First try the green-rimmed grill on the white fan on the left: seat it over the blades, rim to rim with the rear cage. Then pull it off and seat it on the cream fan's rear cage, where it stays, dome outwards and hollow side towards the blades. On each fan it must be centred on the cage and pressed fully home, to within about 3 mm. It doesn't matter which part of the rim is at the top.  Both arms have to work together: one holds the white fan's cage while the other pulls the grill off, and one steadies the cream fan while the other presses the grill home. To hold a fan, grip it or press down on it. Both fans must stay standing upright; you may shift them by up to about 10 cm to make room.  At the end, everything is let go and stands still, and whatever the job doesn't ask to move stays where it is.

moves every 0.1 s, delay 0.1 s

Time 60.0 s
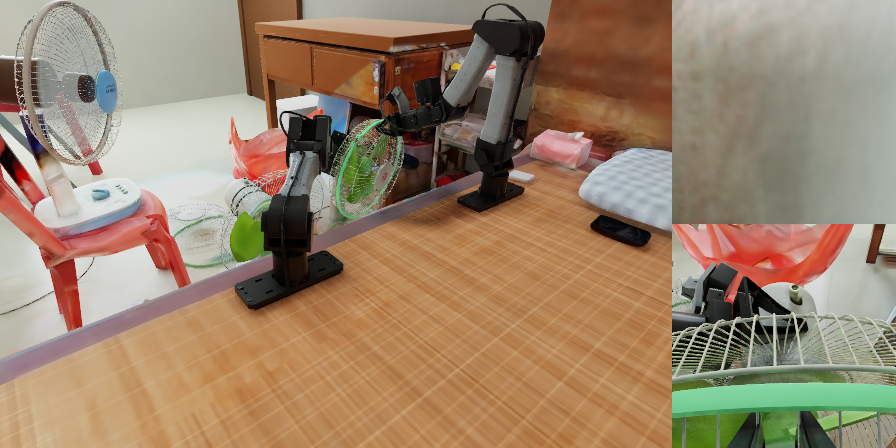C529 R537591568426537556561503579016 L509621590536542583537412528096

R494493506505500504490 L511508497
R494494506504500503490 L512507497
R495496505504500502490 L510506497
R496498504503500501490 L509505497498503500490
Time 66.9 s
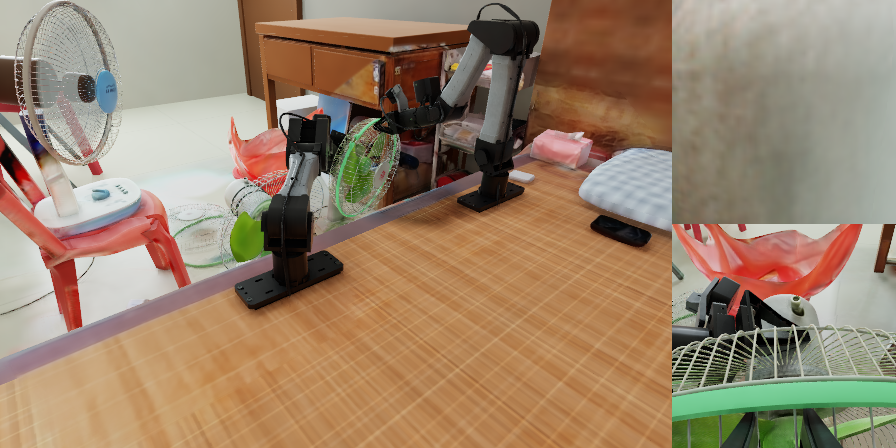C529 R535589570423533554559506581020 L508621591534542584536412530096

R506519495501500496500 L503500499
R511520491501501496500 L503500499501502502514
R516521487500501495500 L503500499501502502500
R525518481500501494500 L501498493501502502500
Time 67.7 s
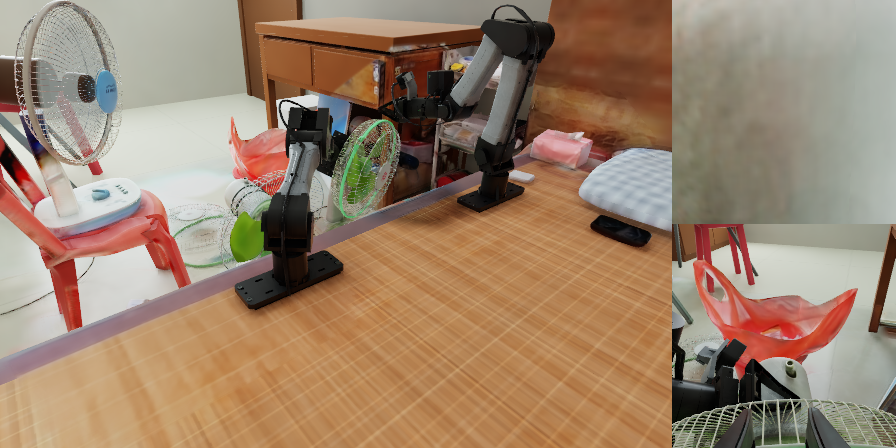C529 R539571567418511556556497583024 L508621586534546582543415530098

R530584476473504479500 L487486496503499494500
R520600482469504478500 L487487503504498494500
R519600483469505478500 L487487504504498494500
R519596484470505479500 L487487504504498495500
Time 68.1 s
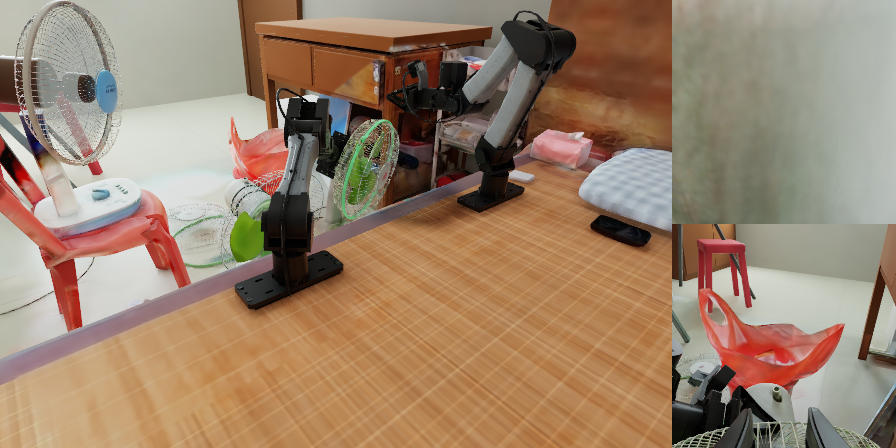C529 R544565564417506556555493583024 L508621583535547581543415531098

R520594485471506479500 L487487504504498495500
R518586486472505481500 L487487504504497495500
R515571487476505484500 L487487504504497496500
R516551486480503487500 L487485502503496497500
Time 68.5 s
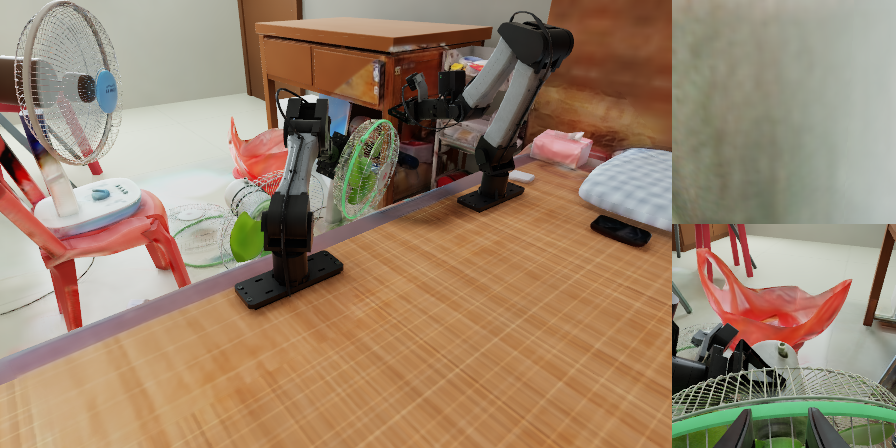C529 R545576562419518556556497583024 L509621583538545581541414529098

R519533484484502490500 L485474495503497498500
R520520482487501493500 L482465491503496499500
R518514481488500495500 L481459491504496500500
R511520483487499495500 L482454499506496500500
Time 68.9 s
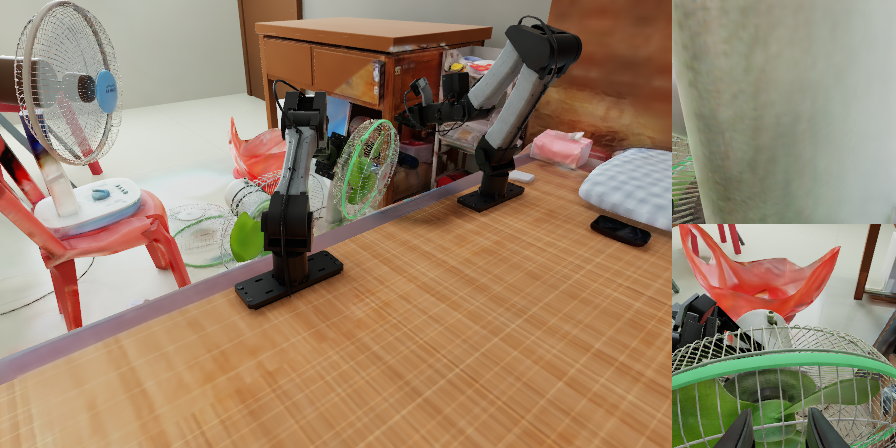C529 R551578561423523559560496580024 L507619577539548579539414533098

R506527484485497494500 L485454504507496500500
R503530486485497494500 L487459506507497501500
R502527487486497495500 L488467505505497501500
R501524487488497496500 L488473504504497501500
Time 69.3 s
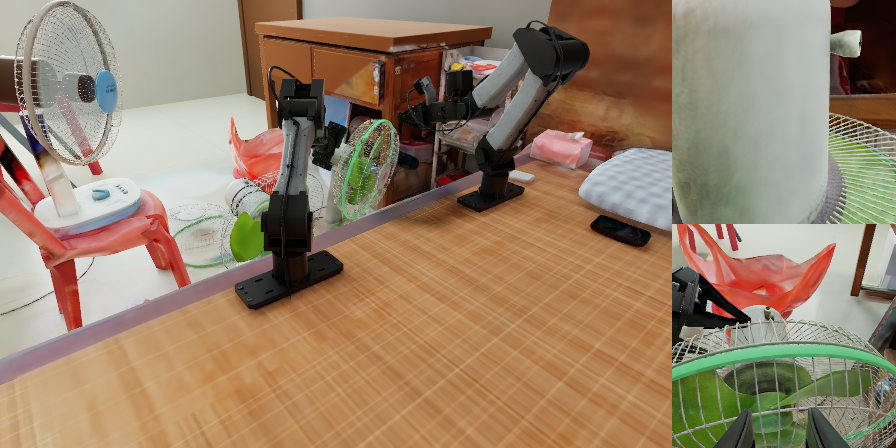C529 R553579560423527559560497580024 L506609577539545581538413530098

R501522488488498497500 L488477503503496501500
R501520489489498497500 L487478503503496501500
R502518491490499497500 L487476504504496501500
R502514493492499498500 L487474505504496501500
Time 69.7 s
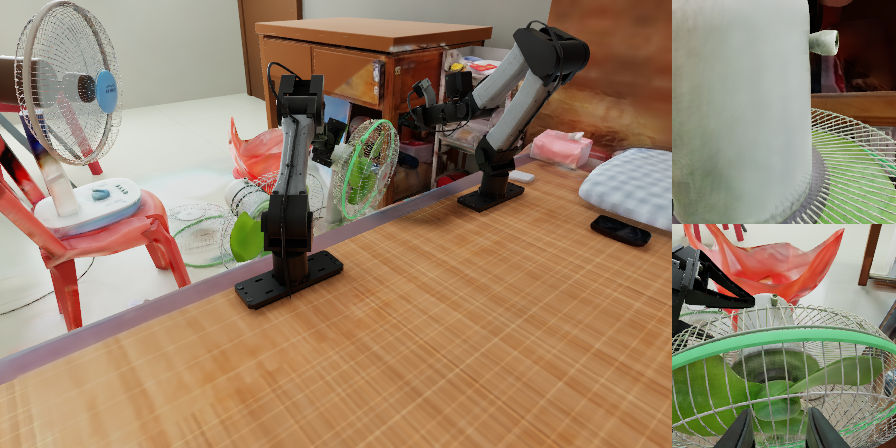C529 R552582558423531556559501581024 L506607576539545580538413530098

R502511495494500498500 L487475505504496501500
R501508497496500499500 L487478505504496501500
R500504499 L488481506504496501500
L488484506504496501500
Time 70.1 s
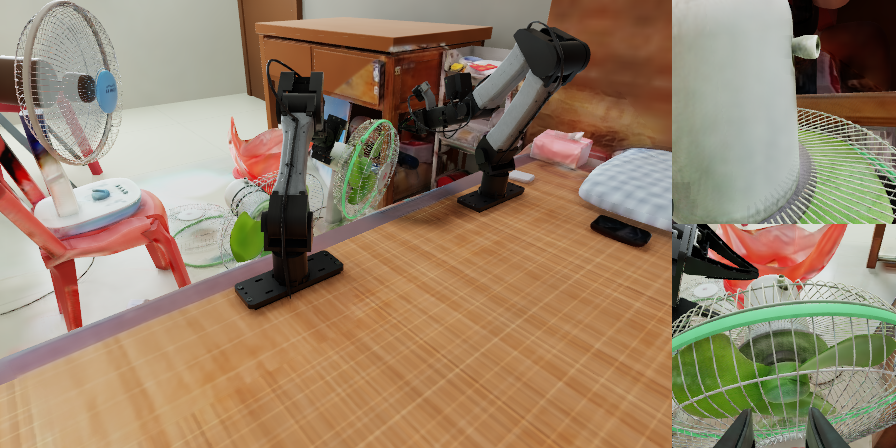C529 R553585557423534554558503581024 L505605576539545580538413530098

L488484506504496501500
L488484506504496501500
L489485506504497501500
L492487505504497501500
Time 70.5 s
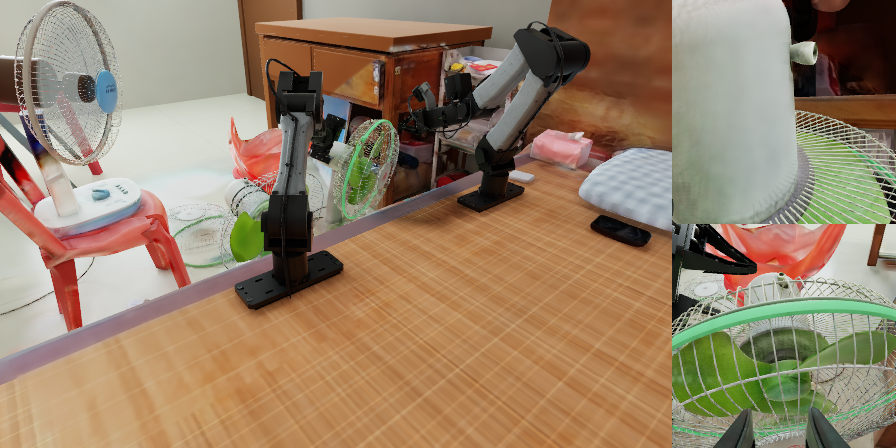C529 R553585557423535554558504581024 L504604576538545581538413530098

L496491504503498501500
L499494503
L501497502
R500498501 L502497502
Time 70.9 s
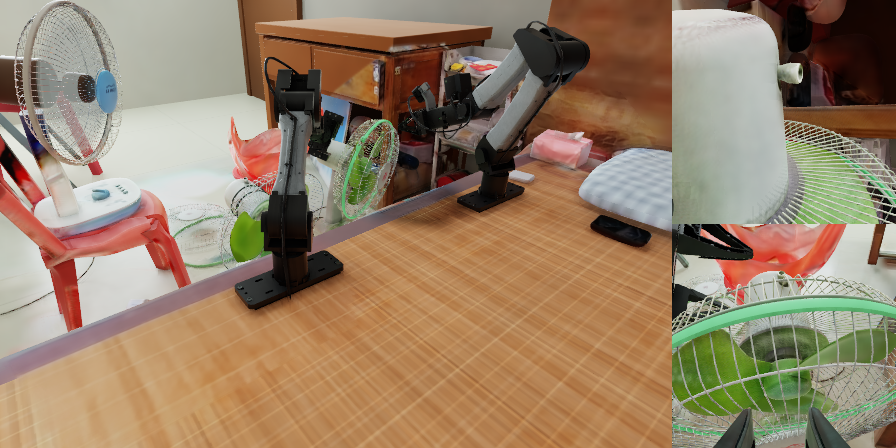C529 R553585557423535554558504581024 L502602577536543582538412529098

R500498501 L502497502
R500498501 L502498501
R500498501 L502499501
L502499501
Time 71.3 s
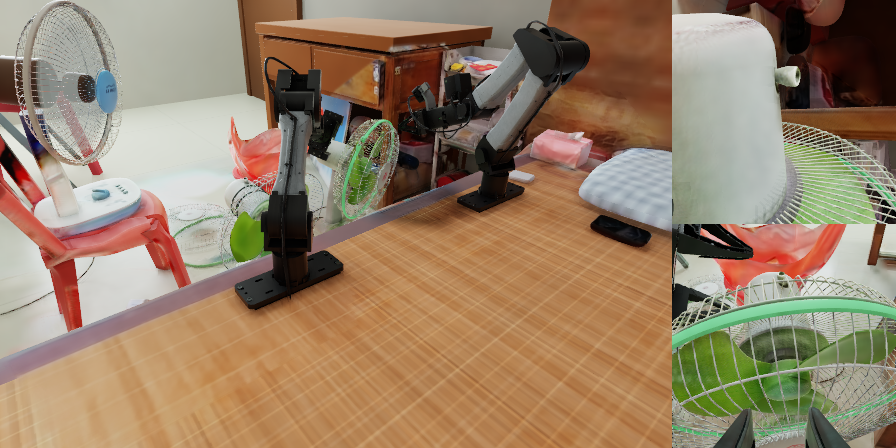C529 R553585557423535554558504581024 L502601577536543583538412529098

hold
hold
hold
hold
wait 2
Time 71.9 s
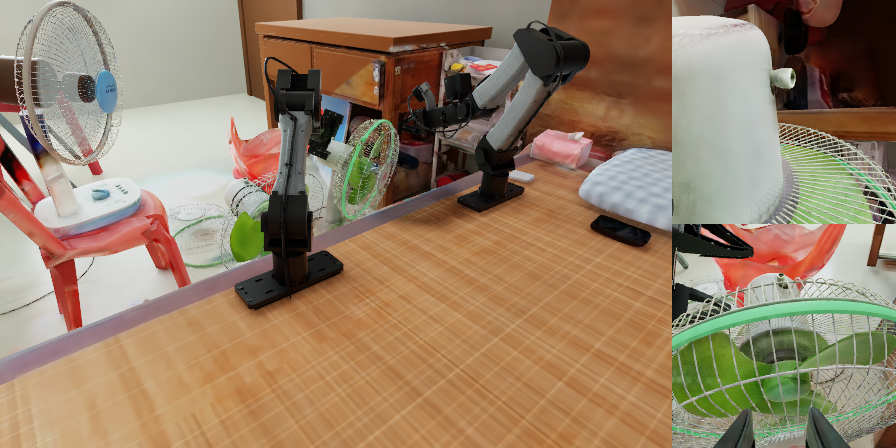C529 R553585557423535554558504581024 L502601577536542583538412528098

hold
hold
hold
hold
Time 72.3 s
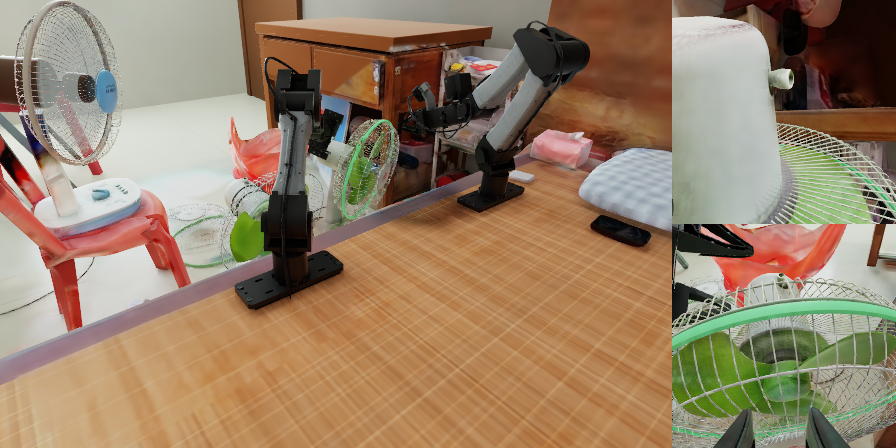C529 R553585557423535554558504581024 L502601577536542583538412528098

hold
hold
hold
hold
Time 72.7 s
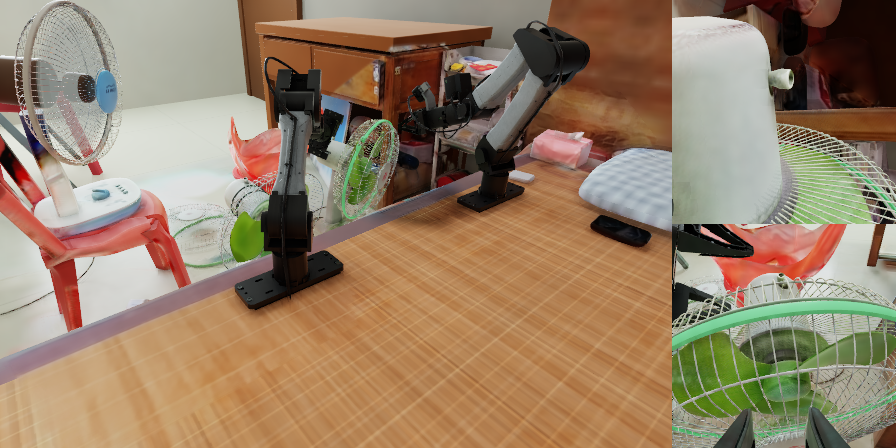C529 R553585557423535554558504581024 L502601577536542583538412528098

done
